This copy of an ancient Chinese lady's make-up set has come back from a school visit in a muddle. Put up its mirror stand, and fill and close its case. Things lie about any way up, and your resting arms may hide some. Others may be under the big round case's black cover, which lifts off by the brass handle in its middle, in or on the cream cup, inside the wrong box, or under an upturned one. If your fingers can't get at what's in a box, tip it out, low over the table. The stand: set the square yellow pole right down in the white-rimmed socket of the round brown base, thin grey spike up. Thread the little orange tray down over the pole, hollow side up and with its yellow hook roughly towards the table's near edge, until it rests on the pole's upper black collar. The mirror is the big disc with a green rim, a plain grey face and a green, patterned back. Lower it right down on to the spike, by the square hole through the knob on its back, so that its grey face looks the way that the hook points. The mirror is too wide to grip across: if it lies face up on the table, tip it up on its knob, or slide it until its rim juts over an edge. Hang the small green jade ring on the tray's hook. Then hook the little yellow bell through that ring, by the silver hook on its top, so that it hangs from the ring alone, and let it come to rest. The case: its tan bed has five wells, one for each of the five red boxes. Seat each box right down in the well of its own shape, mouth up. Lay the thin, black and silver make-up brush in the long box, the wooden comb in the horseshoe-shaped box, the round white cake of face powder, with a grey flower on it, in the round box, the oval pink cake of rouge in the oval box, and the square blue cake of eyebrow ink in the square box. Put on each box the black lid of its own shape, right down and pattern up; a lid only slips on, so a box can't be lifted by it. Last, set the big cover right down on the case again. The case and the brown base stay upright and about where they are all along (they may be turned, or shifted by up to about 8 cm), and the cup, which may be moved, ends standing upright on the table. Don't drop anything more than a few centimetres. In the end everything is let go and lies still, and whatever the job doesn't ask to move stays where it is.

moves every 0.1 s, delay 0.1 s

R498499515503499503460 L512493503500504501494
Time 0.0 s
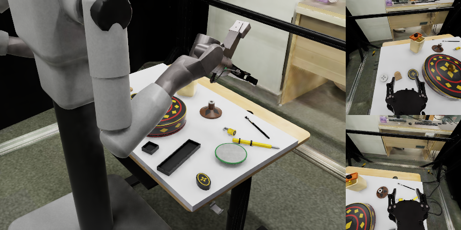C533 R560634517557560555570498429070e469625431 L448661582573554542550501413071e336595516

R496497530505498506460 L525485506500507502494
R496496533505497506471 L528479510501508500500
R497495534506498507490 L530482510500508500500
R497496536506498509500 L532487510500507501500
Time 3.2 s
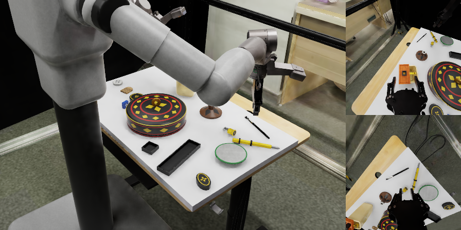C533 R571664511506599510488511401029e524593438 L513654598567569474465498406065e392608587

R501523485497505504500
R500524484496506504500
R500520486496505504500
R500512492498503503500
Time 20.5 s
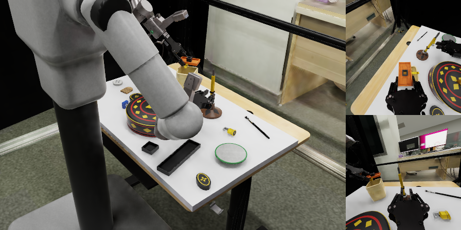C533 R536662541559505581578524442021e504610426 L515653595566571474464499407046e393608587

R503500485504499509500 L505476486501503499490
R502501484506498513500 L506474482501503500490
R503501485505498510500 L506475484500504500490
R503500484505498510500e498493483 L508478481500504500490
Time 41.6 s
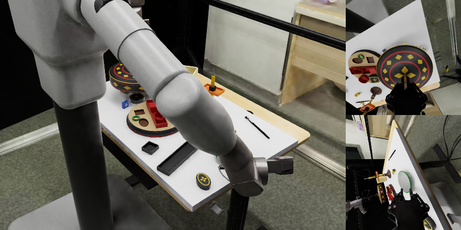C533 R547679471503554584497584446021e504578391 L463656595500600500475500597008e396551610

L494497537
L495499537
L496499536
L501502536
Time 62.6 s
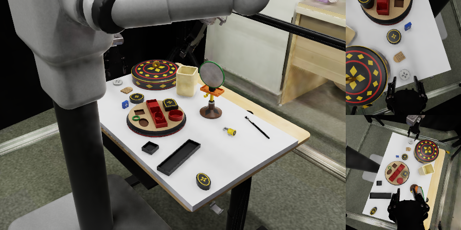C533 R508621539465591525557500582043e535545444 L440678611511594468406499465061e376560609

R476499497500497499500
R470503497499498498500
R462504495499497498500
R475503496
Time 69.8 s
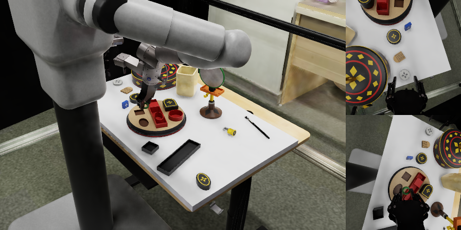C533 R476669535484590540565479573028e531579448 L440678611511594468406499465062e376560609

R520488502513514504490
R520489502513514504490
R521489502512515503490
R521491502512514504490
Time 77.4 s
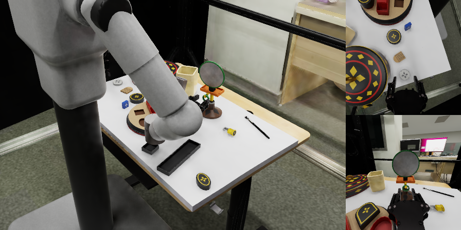C533 R528667540562505578578501438038e503613431 L440678611511594468406499465062e376560609

R496501495
R498501497
hold
hold
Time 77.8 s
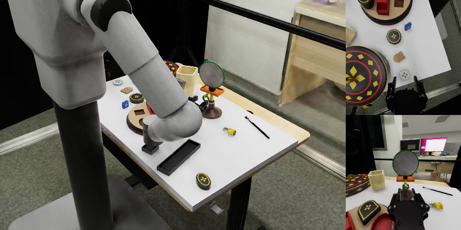C533 R527667539562505578578501438038e503612430 L440678611511594468406499465062e377561609

hold
L500508500
L500515500
L499516499
L498509499
L499507500
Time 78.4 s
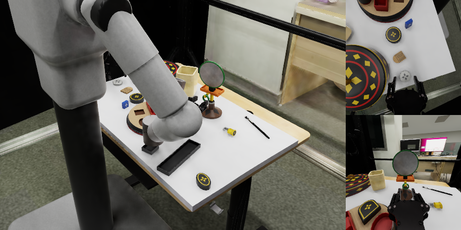C533 R527667539562505578578502438038e503612430 L440683611511594468406499465062e379563609

L499508500
L499509499
L499508499
L499507500
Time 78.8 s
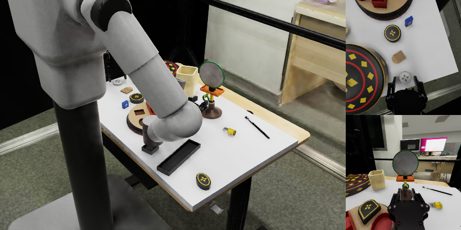C533 R527667539562505578578502438038e503612430 L440686611512594468406499465062e381564609

L499507500
L499506500
L499504500
hold
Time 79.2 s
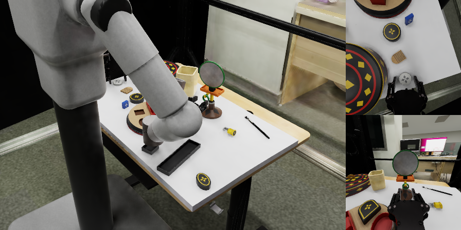C533 R527667539562505578578502438038e503612430 L440688611511594468406499465062e382565609

L500500500500499500460
L500500499500499500460
L500500499500500499460
L500500500500500499460
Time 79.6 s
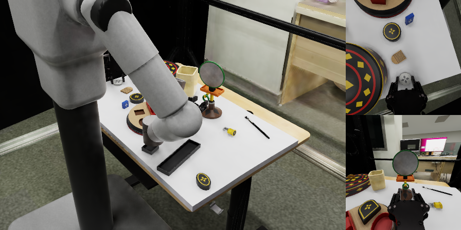C533 R527667539562505578578502438038e503612430 L441688611512594468407500464044e382565609

L499500500500500500460
L499500500500500500460
hold
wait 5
R501501486496500502523 L502487497
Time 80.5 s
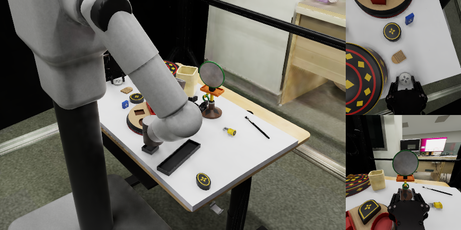C533 R527667539562505578578502438038e504611428 L440688611512594468407500464044e381564609

R501502471493500505523 L504473495
R509503471491500506514 L514472488
R515502478490500507500 L522478481
R517498486492500505500 L521484479500502500490
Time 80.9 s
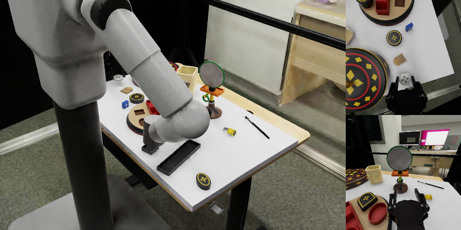C533 R530669528561521576578501437060e508605420 L444679606512594468407499464044e378561609

R517497488493500504500 L521485479
R517499488493500504500 L524486476
R517498488493500504500 L524486474e504502501
R515498490494500504500 L524487473500502499490e506504501
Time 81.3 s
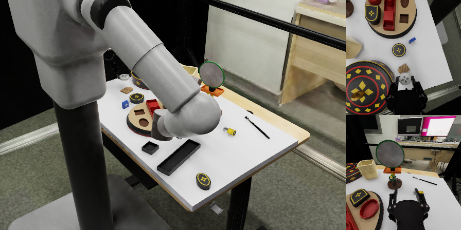C533 R535670522559534573578499437060e511598414 L452674597511594468406499465044e381560609

R514497491495500503500e502488488 L524489472
R514498491495500503500e501489489 L523491472
R511500491495501503500 L523493472
R510499492496500503500 L525494472500502499490
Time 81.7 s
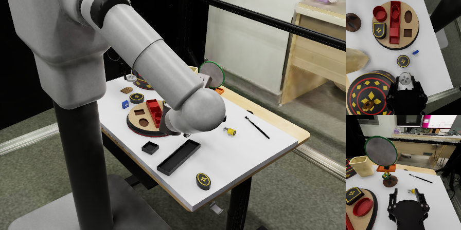C533 R540670518557543570578498437060e513593410 L461671586511594468406499466044e385561610

R510497495497500502500 L524495473
R511498494497500501500 L524497472
R508498496497500502500 L524499471499502500490
R508498496497500502500 L523500471e522513498
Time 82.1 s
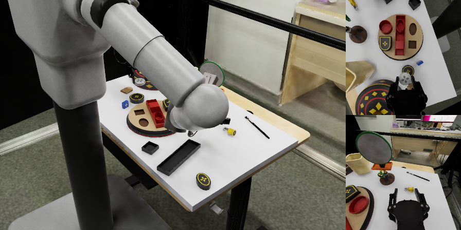C533 R543671515555548568578498438060e514589408 L470669575511594467405500468044e394563610

R507497498498500501500 L524500473e522514497
R507498497498500501500 L524500471
R506499497498500501500 L524500472500502500490
R505498499 L523501473
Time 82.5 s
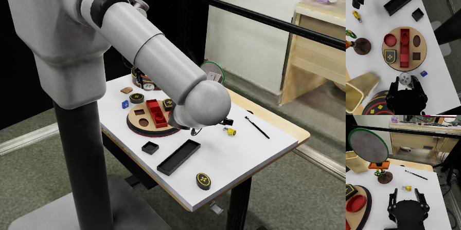C533 R545671513554552566578498438060e515587407 L479669564510594467405500470044e404567608

R503498501 L524501472
R502498502 L523501473
R502498501 L523501473500501500490
R502498501 L524502472e525515488
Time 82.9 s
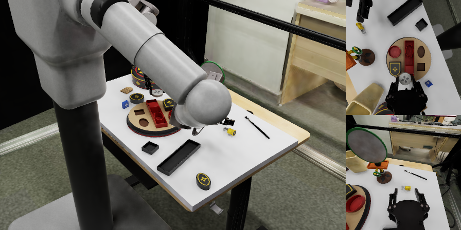C533 R545671513554552566578498438060e515587407 L489670553510594468404500471044e414571605

R502498501 L518501479e517513490
R502499502 L515502480499501500490
R502499502 L518503480
L518502478
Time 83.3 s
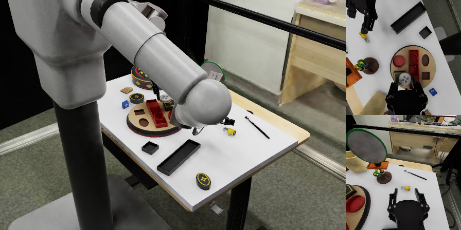C533 R545670513554552566578498438060e515587407 L496671545509594467404500472044e422575601

L516501481
L510501489
L508504492
L507507493500500500490
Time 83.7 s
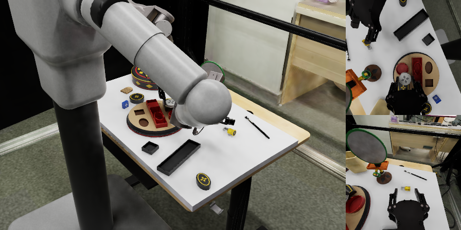C533 R545670513554552566578498438060e515587407 L500672539510594467404500472044e428577598

L506507492
L506506493
L505506494
L504505495
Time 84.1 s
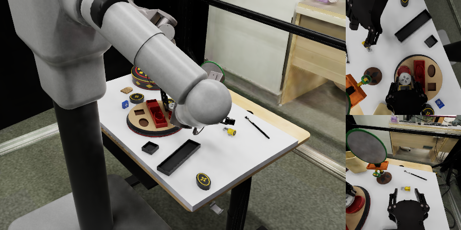C533 R545670514554552566578498438060e515587407 L503674537510594467404500472044e430579595

L504505496
L504505495
L503504495
L502502497
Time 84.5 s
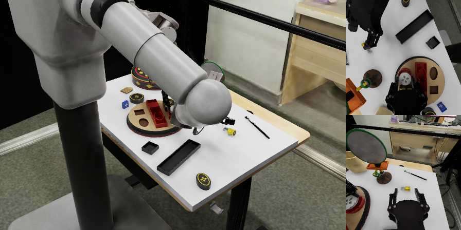C533 R545670514554552566578498438060e515587407 L504676535510594467404500473044e432580594

hold
hold
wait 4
L500503500500501500490
L500506499
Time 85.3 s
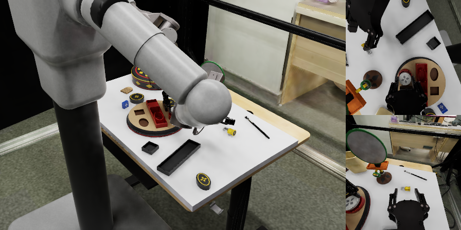C533 R545670514554552566578498438060e515587407 L504676535510594467404500473044e432580593

L499507499
L499507500
L500504500
hold
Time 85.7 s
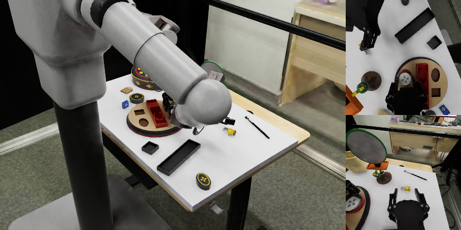C533 R545670514554552566578498438060e515587407 L504679535509594467404500473044e433581593

L500500500500500500514
L500500500500500500507
L500500500500500500505
hold
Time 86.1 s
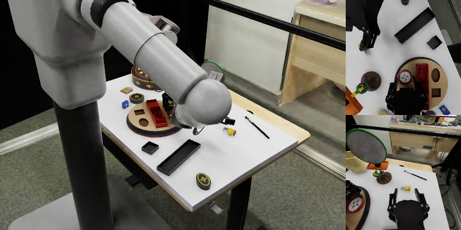C533 R545670514554552566578498438060e515587407 L504679534509594467404500473051e433581593

hold
hold
L500491500
L500482500
L501485501
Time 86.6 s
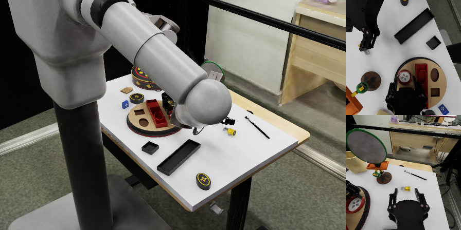C533 R545670514554552566578498438060e515587407 L504676534509594467404500474051e433580593

L502494502
L500499501
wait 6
R499505500
R499511500
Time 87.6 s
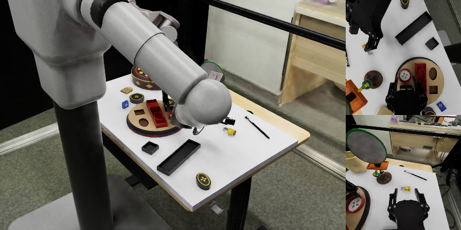C533 R546671514555552566578497438060e515588408 L504674534509594467404500473051e432579594

R499515499
R498516498
R498515498
R497515499
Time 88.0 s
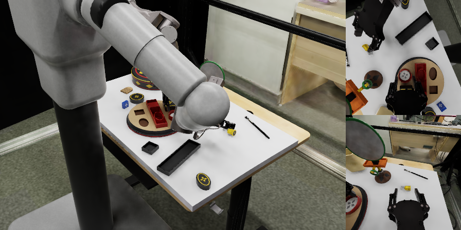C533 R546676514555551566578498438060e514590409 L504674534509594467404500473051e432579594

R497510499
R497508499
R498508499
R498510499
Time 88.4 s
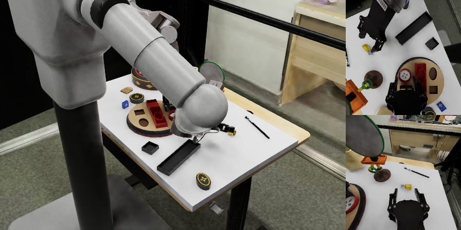C533 R546679514555552566578498437060e514592411 L504674534509594467404500473051e432579594

R498507499
R498507499
R498508499
R497508498
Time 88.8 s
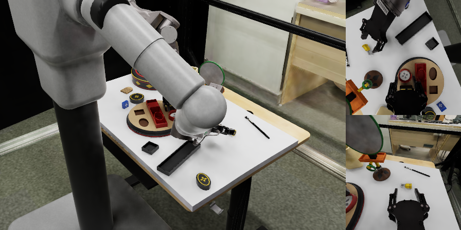C533 R546682514555552566578498437060e514593412 L504674534509594467404500473051e432579594

R497505498
R498503499
R498501499
R498501499
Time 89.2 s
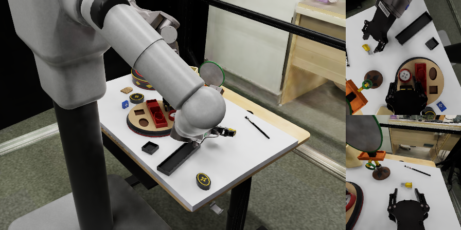C533 R546683514554552566578497438060e513594412 L504674534509594467404500473051e432579594

R498501499
R498501499
R498501499
R498501499
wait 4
R505504504
R509508508500501500500
R512507510
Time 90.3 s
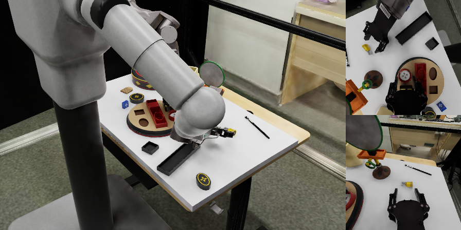C533 R547685515554552566578498437060e513595413 L504674534509594467404500473051e432579594

R509504509
R508503507
R507503507
R507503506
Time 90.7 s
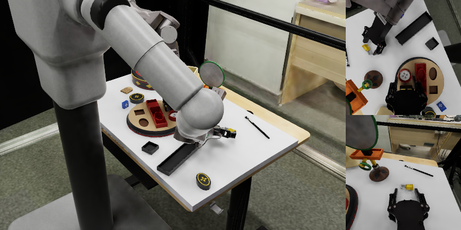C533 R549687517555552566578498437060e513597416 L504674534509594467404500473051e432579594

R507503506
R507503506
R506502506
R504500504
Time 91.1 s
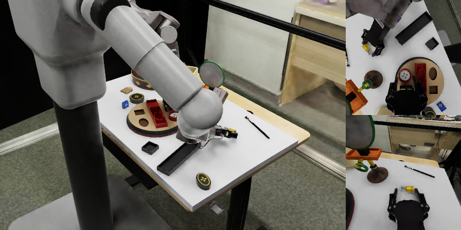C533 R551688519555552566578498437060e513598418 L504674534509594467404500473051e432579594

R503499502
R503499501500501500460
R502499501500501500460
R502500501500500500460
